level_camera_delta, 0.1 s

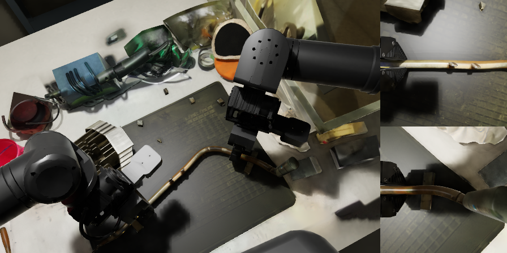R 125 740 268, 1 100 -2, -37 -1 -93, 12. L -115 735 125, 11 99 8, 71 -2 -70, 11. Camera 775, 0 90 43, 100 0 0

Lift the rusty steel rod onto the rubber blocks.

R499502499500500500488 L500502500500500500489
